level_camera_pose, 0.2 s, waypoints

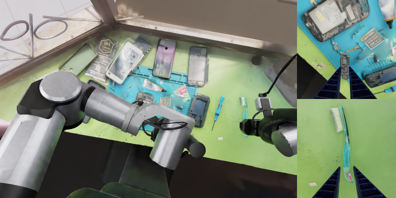R 383 741 -111, 0 100 0, 100 0 -4, 31. L 63 707 -102, -1 100 -1, 67 1 74, 19. Camera 758, 0 100 -1, 100 0 0
R596685222500600500600500496031 L516677224499600499567501574019

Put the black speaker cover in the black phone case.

R596685222500600500600500496032 L502675227500600500583500556008
